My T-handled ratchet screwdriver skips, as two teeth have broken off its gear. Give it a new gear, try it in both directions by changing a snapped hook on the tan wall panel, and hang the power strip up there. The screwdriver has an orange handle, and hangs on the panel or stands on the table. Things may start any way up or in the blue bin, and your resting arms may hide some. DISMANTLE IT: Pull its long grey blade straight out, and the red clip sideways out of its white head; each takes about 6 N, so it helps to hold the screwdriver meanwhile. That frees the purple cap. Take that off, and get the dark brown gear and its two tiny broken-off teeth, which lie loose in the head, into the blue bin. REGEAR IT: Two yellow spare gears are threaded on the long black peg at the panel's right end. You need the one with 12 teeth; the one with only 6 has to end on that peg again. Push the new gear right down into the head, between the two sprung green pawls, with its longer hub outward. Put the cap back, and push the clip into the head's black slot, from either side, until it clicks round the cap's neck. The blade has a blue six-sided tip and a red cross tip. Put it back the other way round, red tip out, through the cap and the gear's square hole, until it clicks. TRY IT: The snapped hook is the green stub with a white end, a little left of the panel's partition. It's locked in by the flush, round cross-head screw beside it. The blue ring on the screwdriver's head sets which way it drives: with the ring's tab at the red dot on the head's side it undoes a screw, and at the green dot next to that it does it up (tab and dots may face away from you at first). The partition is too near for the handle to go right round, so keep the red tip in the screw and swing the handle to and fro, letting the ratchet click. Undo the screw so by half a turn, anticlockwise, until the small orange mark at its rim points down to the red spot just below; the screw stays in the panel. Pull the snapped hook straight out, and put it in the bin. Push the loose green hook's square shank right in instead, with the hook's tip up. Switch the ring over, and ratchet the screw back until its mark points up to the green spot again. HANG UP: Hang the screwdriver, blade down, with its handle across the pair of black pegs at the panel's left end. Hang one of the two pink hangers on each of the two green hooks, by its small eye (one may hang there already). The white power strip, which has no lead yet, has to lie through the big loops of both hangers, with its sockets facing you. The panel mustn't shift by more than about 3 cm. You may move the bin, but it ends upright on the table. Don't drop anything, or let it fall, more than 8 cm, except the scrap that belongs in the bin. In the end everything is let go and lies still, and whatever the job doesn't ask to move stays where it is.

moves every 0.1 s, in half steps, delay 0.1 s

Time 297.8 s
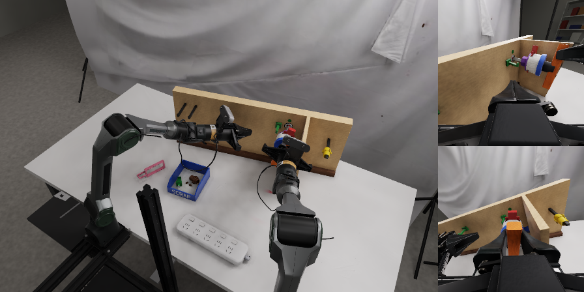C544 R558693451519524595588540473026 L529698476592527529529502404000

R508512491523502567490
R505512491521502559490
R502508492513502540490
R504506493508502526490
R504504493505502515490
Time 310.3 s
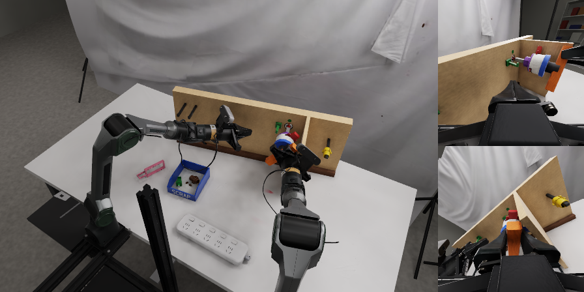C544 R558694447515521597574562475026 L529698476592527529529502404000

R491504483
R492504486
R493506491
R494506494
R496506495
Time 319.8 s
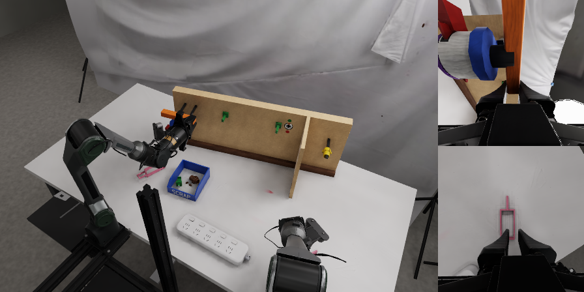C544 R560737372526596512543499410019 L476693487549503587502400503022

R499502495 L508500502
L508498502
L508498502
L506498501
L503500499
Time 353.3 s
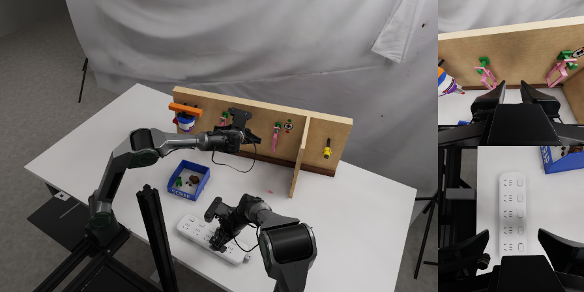C544 R499736394465592518551502586100 L513699483518560578595511469031

R490498508 L354472515478510510500
R496496507 L351476504480510507500
R496498507 L350484489483512501500
R498498508 L350488478484512500500
R497498505 L354494464487512495500
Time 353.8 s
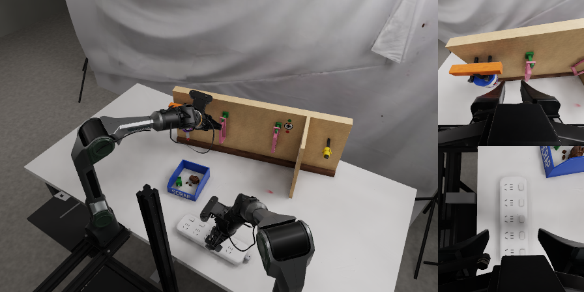C544 R499736395465592519552501586100 L479692484520570569593510464031

R498498503 L357500454491512492500
L363508441496512491500
L368516432500512488500
L374528422508508486500
L383538416514508485500
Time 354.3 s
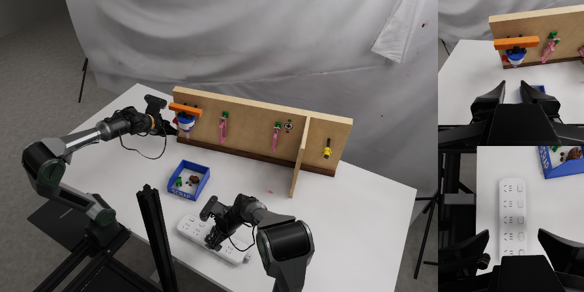C544 R499736395465592520552501585100 L447693472528570566591503458031

L403546421517504487500
L421548429521502489500
L460530457515500490500
L487512483510502495500
L503498499505502496500
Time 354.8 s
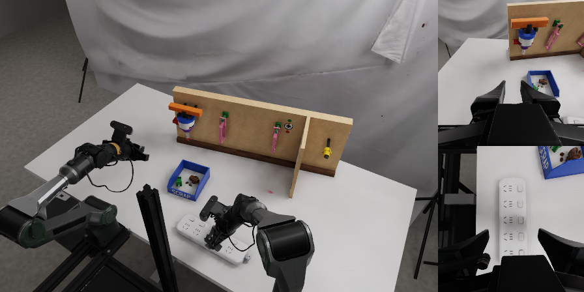C544 R499736395465592520552501585100 L431700458533560573591502458031

L505496503
L505498503
L505498503
L505500503
hold
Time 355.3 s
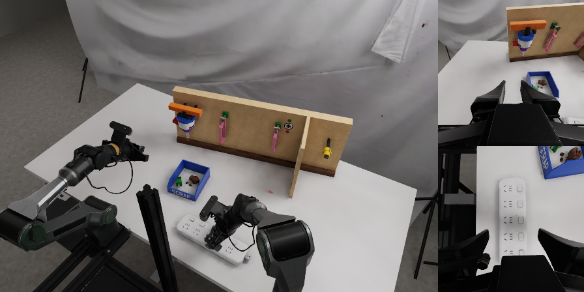C544 R499736395465592520552501585100 L431699459534558574590501457031

hold
hold
hold
hold
hold
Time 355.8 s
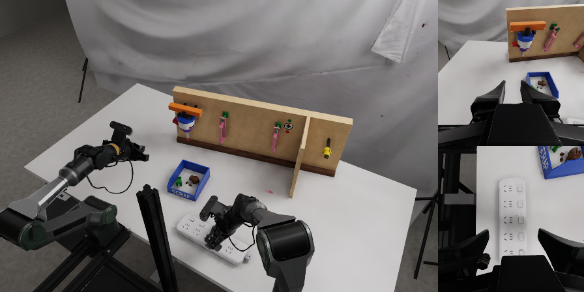C544 R499736395465592520552501585100 L432699459534558574590501457031

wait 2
R493516503
R487532506
R483544509
R481550508
R483552506
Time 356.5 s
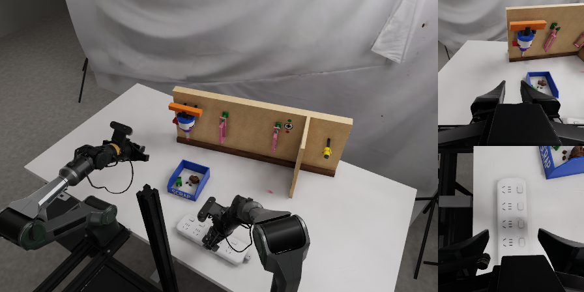C544 R496741397465591521553501585100 L432699459534558574590501457031

R482554503500498500500
R489538498
R497524493
R502512492
R503510490
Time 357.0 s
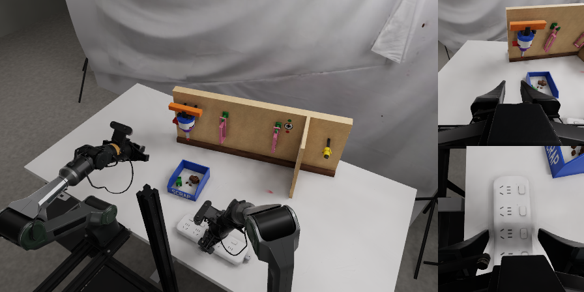C544 R493747399464591522553500585100 L432699459534558574590501457031

R504510489
R504510489
R503508490
R501504494
hold
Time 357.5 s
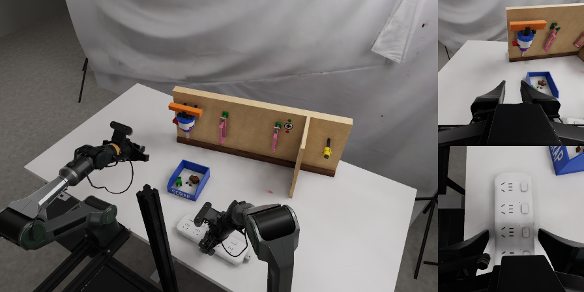C544 R493748398465591521552501585100 L432699459534558574590501457031

hold
hold
R501500498500500500460
R500500500500500500460
R500500500500500500460
R500500500500500500460
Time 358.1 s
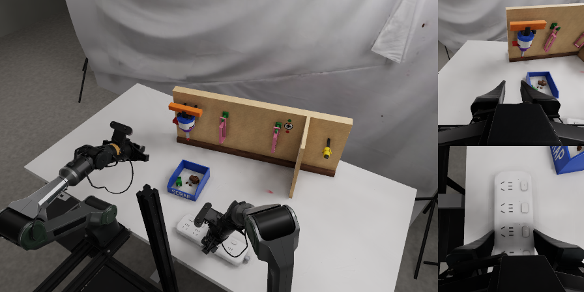C544 R493748398465591521552501585072 L432699459534558574590501457031

R500500500500500500460
R500500500500500500460
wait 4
R500466500
R501434503502500501490
R521416531517502494490
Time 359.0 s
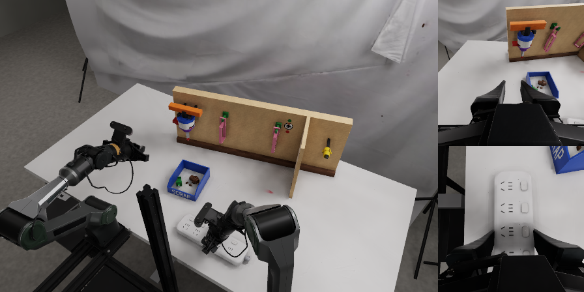C544 R494747397466592520553501585072 L432699459534558574590501457031

R535408566536502487490
R554414609556502480490
R567416641573504476490
R571422666583502475490
R568424678585500474490
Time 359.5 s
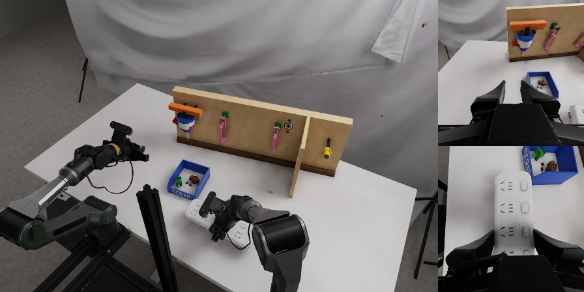C544 R504736412478587545549470582072 L432699459534558574590501457031

R568424678585498472490
R569422672585498467490
R574414656584498462490
R579404648584502462490
R580398634582504461490
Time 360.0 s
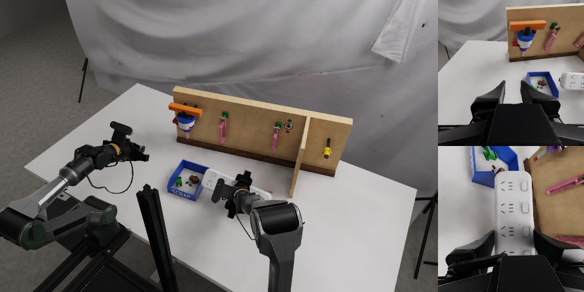C544 R516731439491563577536430562072 L432699459534558574590501457031

R578392623582504456490
R568400620583502454490
R560406622583502454490
R547418612574500463490
R538426600565500469490
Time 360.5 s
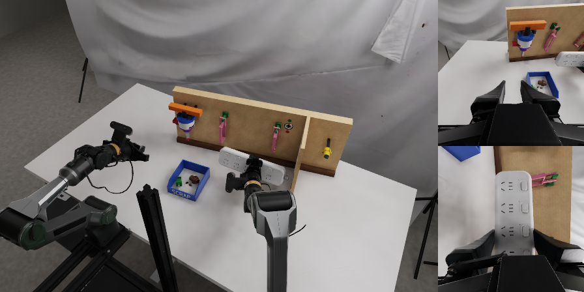C544 R531726464504522597508403521072 L432699459534558574590501457031

R530428586549500480490
R525428578535500488490
R519426562526500495490
R515428549523498497490
R510434529520498498490
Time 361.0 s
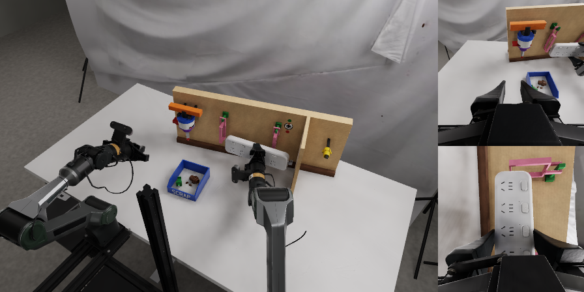C544 R536725477505508600500400508072 L432699459534558574590501457031

R508440519517500499490
R504440512516500500490
R504438512518500501490
R504436512519500500490
R504434512521500501490
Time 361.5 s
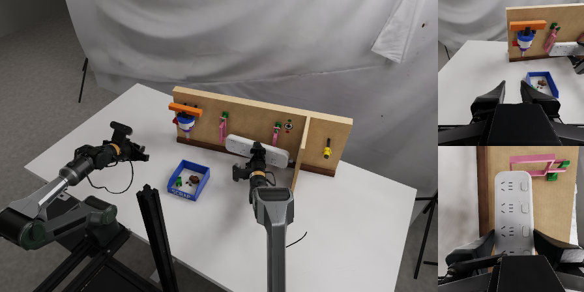C544 R536725478504508600500400508072 L432699459534558574590501457031

R504442509518500501490
R504454505513500501490
R503468502509500501490
R502482501
R500494500
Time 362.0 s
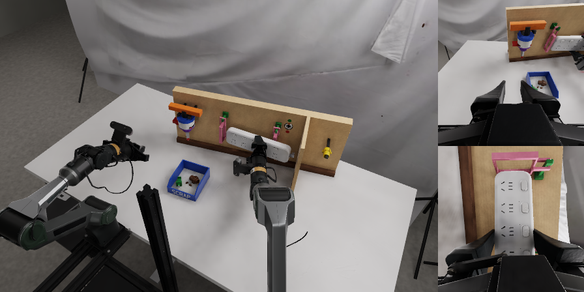C544 R537718480505501600500400501072 L432699459534558574590501457031

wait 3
R493500503
R486502508
R479502511498498499490
R478506513
R474514512
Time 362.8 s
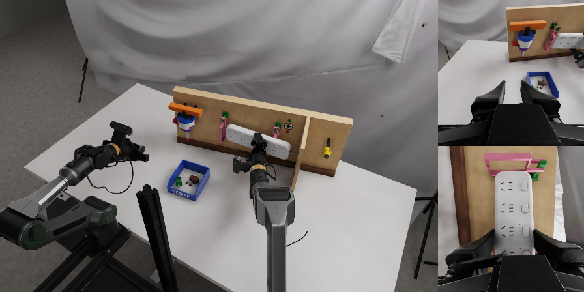C544 R535715481504498600500400498072 L432699459534558574590501457031

R474520512493500500490
R475524511493500500490
R473524510493500500490
R472524511494500499490
R468522514494500499490
